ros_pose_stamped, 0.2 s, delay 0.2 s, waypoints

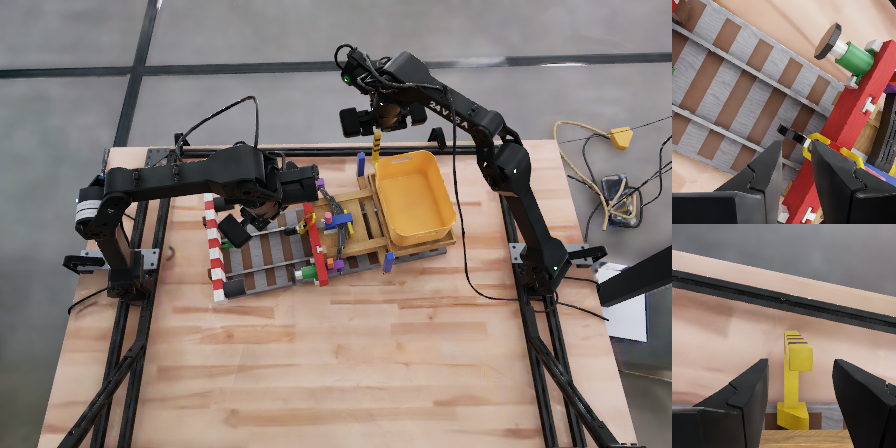R 328 -104 158, 25 5 -97, 20 -98 0, 33. L 96 127 208, 30 0 -95, 64 -74 20, 15. Camera -315 -10 1017, 43 1 -90, -1 -100 -1
right_pose: {position: {x: 0.3285, y: -0.1044, z: 0.1577}, orientation: {x: -0.987, y: -0.100, z: -0.126, w: 0.014}}
right_gripper: {position: 0.0330}
left_pose: {position: {x: 0.0957, y: 0.1271, z: 0.2075}, orientation: {x: 0.922, y: 0.358, z: 0.140, w: 0.054}}
left_gripper: {position: 0.0149}

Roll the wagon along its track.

right_pose: {position: {x: 0.3288, y: -0.1045, z: 0.1581}, orientation: {x: -0.987, y: -0.098, z: -0.126, w: 0.016}}
right_gripper: {position: 0.0342}
left_pose: {position: {x: 0.0952, y: 0.1403, z: 0.2039}, orientation: {x: 0.862, y: 0.497, z: 0.093, w: 0.048}}
left_gripper: {position: 0.0143}
